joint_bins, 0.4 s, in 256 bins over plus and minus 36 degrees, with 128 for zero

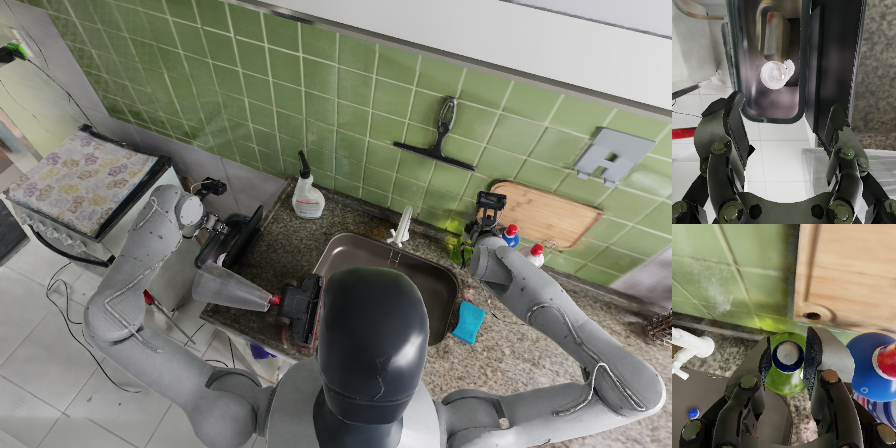R joints 72 -28 -57 -116 31 46 19, 541 -343 382, 86 -12 -50, -14 -99 1, 26. L joints 126 31 -126 -76 -24 -15 -59, 520 435 288, 35 -12 -93, -33 -94 0, 65. Camera -100 39 1296, 55 3 -84, 7 -100 2

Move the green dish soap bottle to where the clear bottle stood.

218 208 68 99 42 79 207 0 125 132 126 98 125 157 137 149
